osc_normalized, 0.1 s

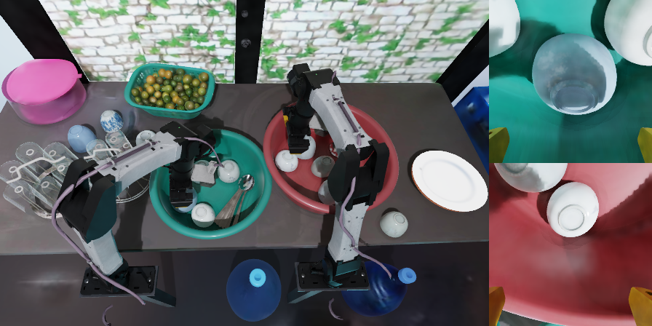R 386 -203 169, 5 11 -99, -100 -5 -6, 87. L 253 140 97, -2 20 -98, -99 -13 0, 93. Camera -130 -28 891, 50 -3 -86, -3 -100 2

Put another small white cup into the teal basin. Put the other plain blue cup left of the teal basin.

[0.011, -0.007, -0.151, -0.007, 0.012, 0.000, -0.88, 0.000, 0.000, 0.000, 0.000, 0.000, 0.000, -1.00]
